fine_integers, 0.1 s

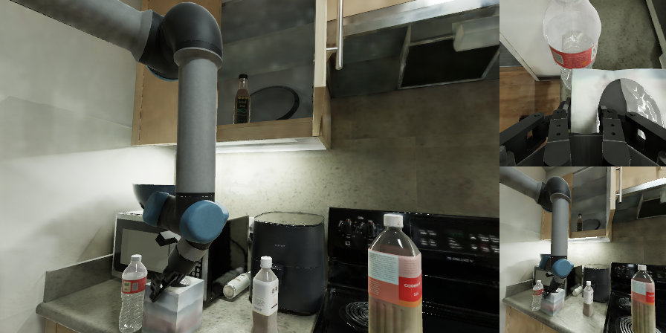R 532 -15 114, 4 59 -81, 100 -8 0, 28. Camera -27 -488 412, 93 37 8, 36 -93 3
53220,-1521,11377,-19387,-17940,-6275,2807

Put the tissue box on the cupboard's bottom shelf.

53242,-1633,11643,-19389,-17940,-6276,2431
